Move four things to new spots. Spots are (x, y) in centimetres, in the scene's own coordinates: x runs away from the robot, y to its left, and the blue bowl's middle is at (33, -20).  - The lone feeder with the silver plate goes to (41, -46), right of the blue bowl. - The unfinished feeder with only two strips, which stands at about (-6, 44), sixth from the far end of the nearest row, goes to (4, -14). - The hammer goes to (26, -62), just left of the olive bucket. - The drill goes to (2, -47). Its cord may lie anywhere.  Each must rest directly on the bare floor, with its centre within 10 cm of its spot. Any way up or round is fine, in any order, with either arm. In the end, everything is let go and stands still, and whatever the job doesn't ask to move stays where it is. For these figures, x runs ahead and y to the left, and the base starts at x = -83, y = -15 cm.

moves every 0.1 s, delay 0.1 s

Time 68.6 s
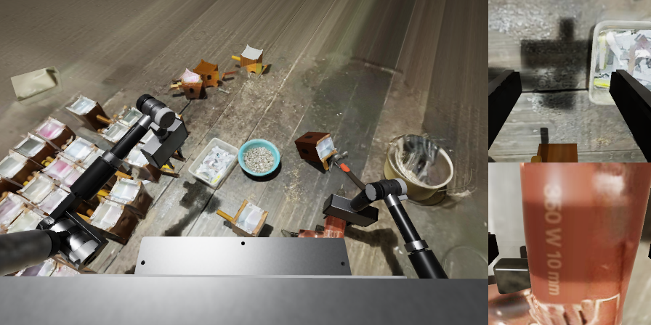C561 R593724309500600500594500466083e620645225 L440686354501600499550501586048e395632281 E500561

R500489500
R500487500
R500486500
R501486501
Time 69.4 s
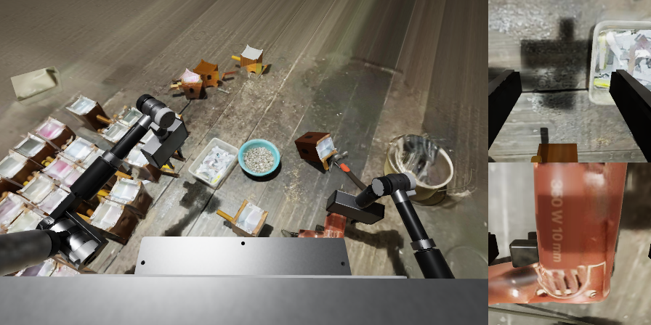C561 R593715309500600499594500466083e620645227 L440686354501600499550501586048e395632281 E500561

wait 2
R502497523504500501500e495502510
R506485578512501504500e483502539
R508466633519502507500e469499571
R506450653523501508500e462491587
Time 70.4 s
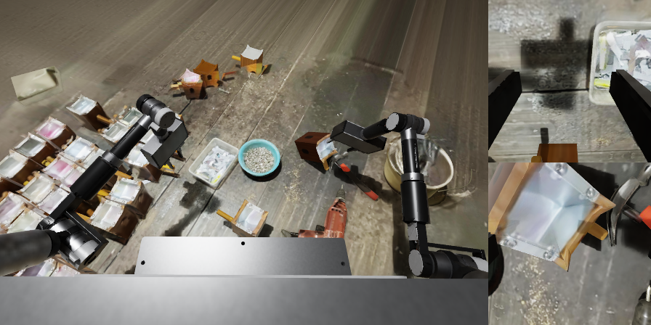C561 R597692378487593536592524469083e605640263 L440686354501600499550501586048e395632281 E500561

hold
hold
hold
R499507501500500500460
R498512502500500500460
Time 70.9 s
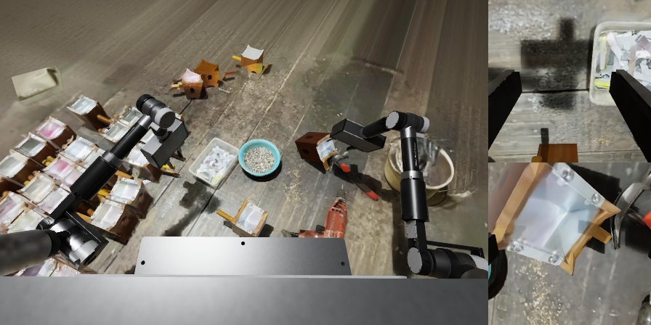C561 R596694378487593535592524469058e604640264 L440686354501600499550501586048e395632281 E500561

R498514502500499500460
R497514503500499500460
R497514503500500500471
R497514503500500500488
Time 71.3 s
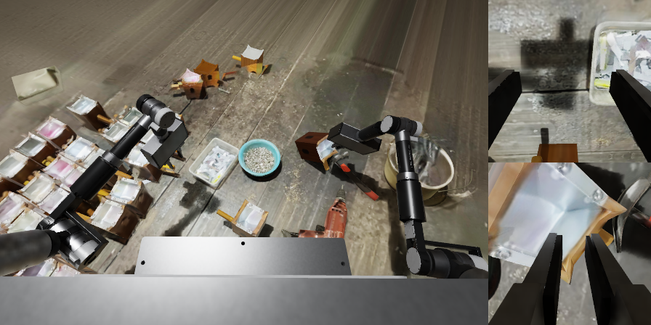C561 R596699379487593535592524470006e604640264 L440686354501600499550501586048e395632281 E500561

R497514503
R498509502
R496505505
R493503510
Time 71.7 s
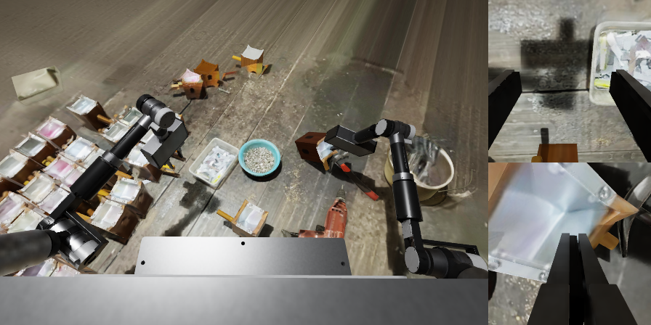C561 R594704380487593535592524470000e603639265 L440686354501600499550501586048e395632281 E500561

R491502511
R490502511
R491502510
R492501511
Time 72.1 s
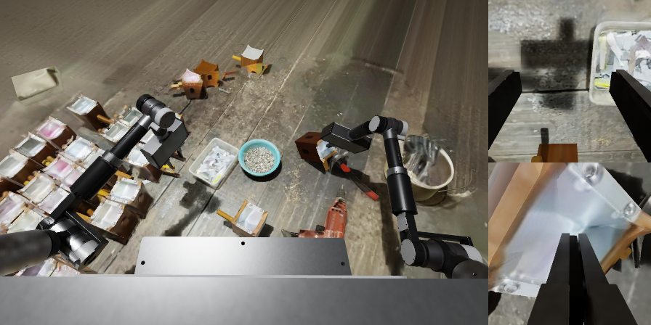C561 R591705385487593535592524470000e601637269 L440686354501600499550501586048e395632281 E500561

R492500511
R491499512
R490499512
R490499512
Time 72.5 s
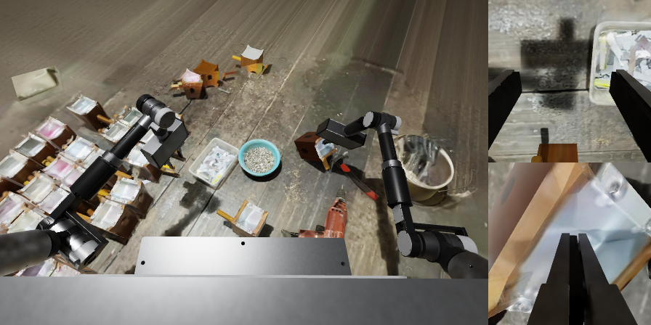C561 R587705389487593535592524470000e599635274 L440686354501600499550501586048e395632281 E500561

R491499512
R491499512
R491499512
R494499507
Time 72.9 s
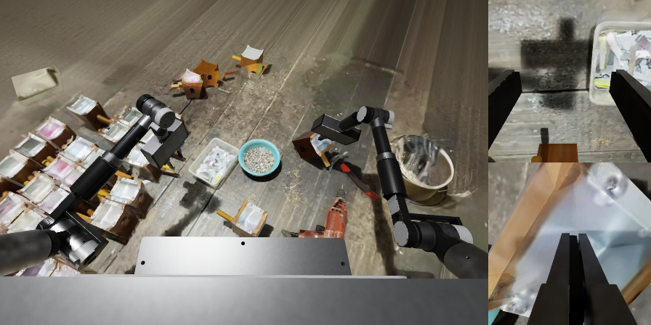C561 R584704394487593535592524470000e597633278 L440686354501600499550501586048e395632281 E500561

R494500507
R493501509
R491500511
R491500512
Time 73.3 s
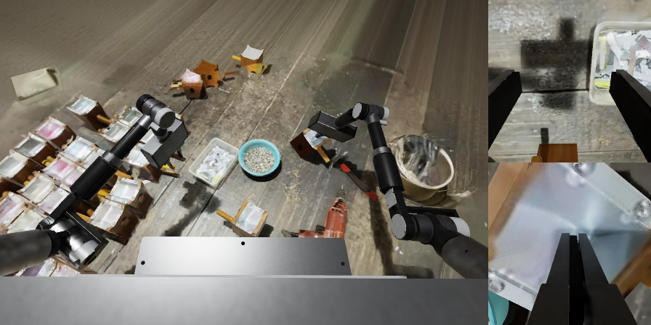C561 R581705397487593535592524470000e595630282 L440686354501600499550501586048e395632281 E500561

R491500512
R493500509
R497494503
R501488498
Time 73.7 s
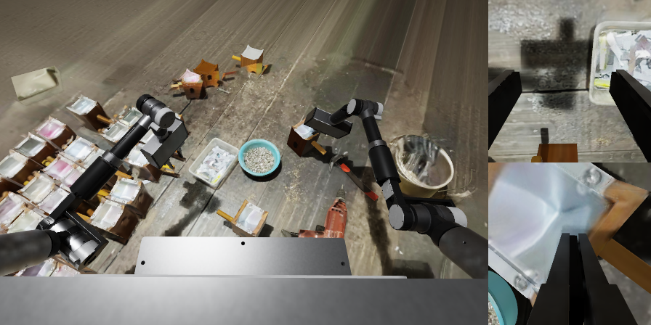C561 R578704401487593535592524470000e594628286 L440686354501600499550501586048e395632281 E500561

R503487497
R503488497
R502487497
R503487497
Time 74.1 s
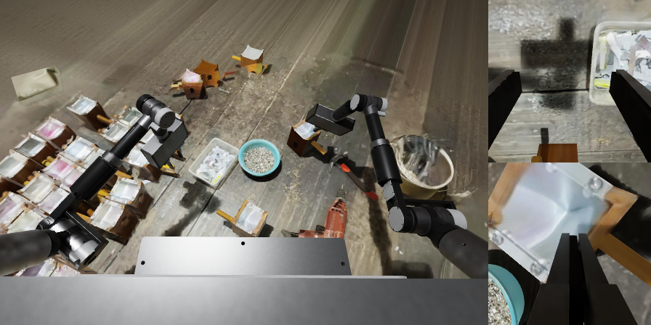C561 R579698400487593535592524470000e594628285 L440686354501600499550501586048e395632281 E500561

R503487497
R503487497
R502492499
hold
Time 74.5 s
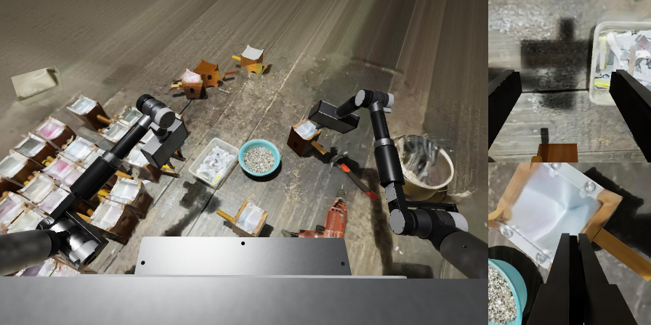C561 R580693399487593535592524471000e595629283 L440686354501600499550501586048e395632281 E500561

hold
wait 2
R503496497500500500540
R505492494500500500540
R507490494500500500540
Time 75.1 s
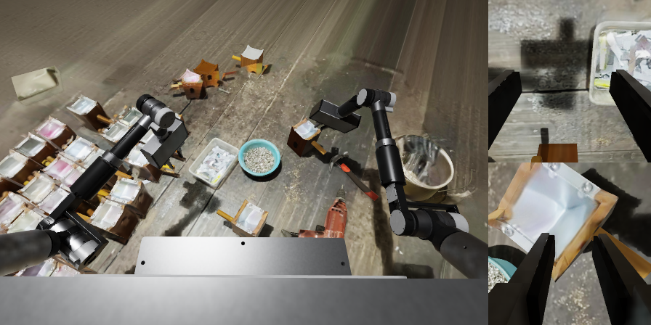C561 R581691398487593535592524470030e595630283 L440686354501600499550501586048e395632281 E500561

R507490494500500500540
R507490494500500500527
R507490493500500500507
R507490493
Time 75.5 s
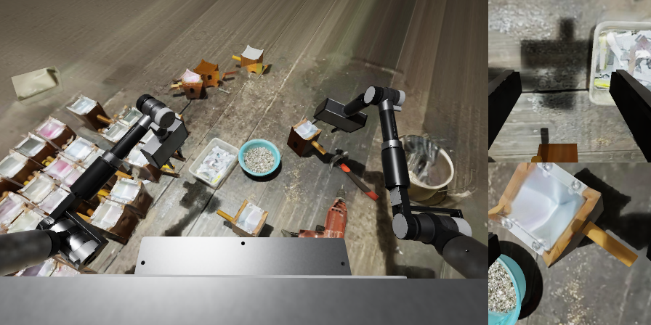C561 R584686395487593535592524470082e597631281 L440686354501600499550501586048e395632281 E500561

R506490494
R504495497
hold
hold
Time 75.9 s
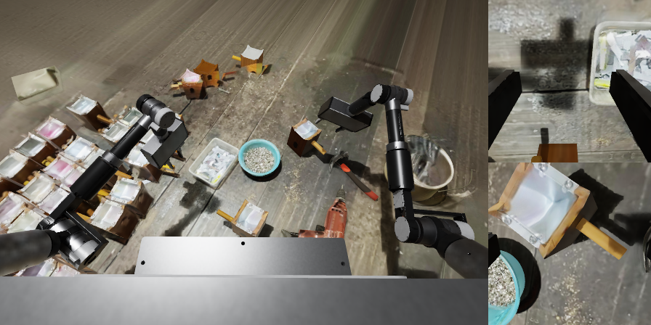C561 R585684393487593535592524470082e598632280 L440686354501600499550501586048e395632281 E500561

hold
hold
hold
hold
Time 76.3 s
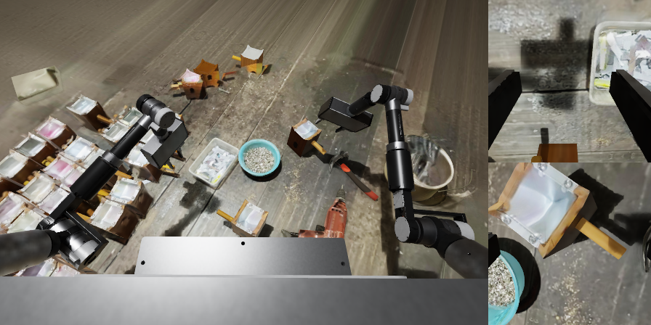C561 R585684393487593535592524470082e598632280 L440686354501600499550501586048e395632281 E500561

hold
hold
hold
hold
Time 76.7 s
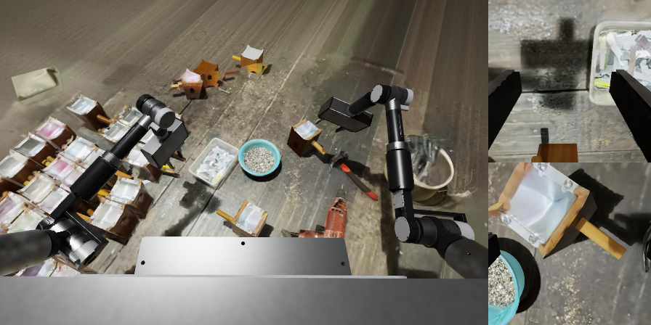C561 R585684393487593535592524470082e598632280 L440686354501600499550501586048e395632281 E500561

hold
hold
hold
hold
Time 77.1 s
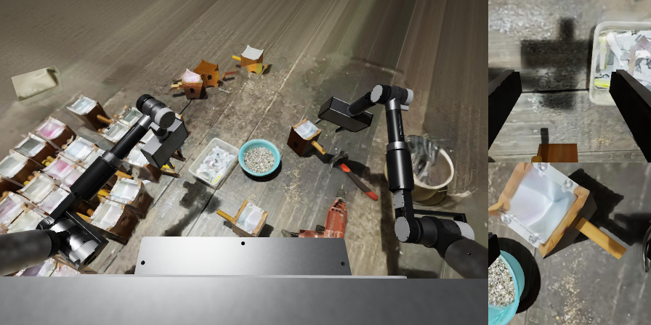C561 R585684393487593535592524470082e598632280 L440686354501600499550501586048e395632281 E500561

done
